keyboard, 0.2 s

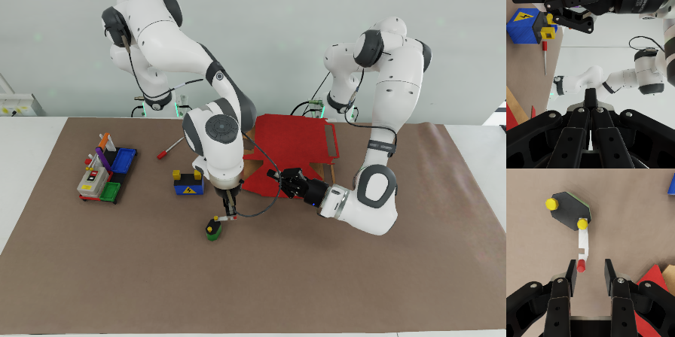R -36 788 442, 2 100 1, -18 -1 98, 35. L 85 703 510, -89 0 46, 0 -100 -1, 1. Camera 891, 3 80 60, 100 -4 0

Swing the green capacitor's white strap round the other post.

R> d6 f1 s3 e1 x1
